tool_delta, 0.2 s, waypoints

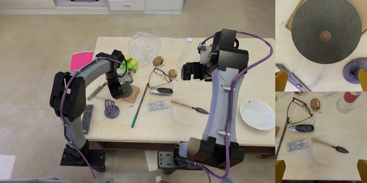R 238 520 404, 0 87 48, 100 1 -3, 93. L -132 745 487, 2 100 6, 35 5 -94, 92. Camera 822, -1 85 53, 100 2 0

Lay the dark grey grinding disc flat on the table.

R500500500 L503502517497497500501
